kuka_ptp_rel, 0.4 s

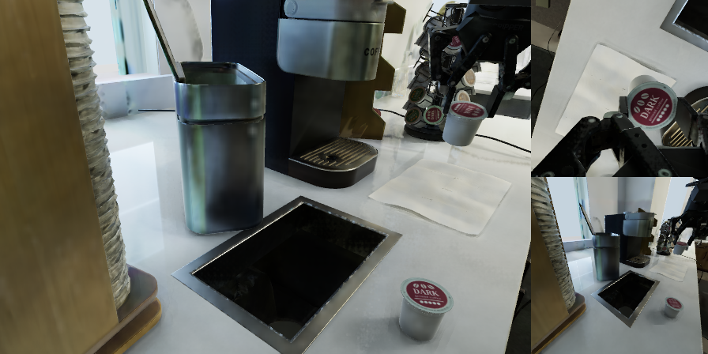R joints -9 -31 7 -146 -15 121 82, 401 -70 201, 6 -28 -96, 98 20 1, 49. Camera 427 454 297, 41 -81 -42, -89 -46 4

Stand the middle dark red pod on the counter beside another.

PTP_REL {A1 5.08, A2 5.32, A3 1.59, A4 -3.06, A5 9.63, A6 6.33, A7 2.64}
GRIP(38.8)
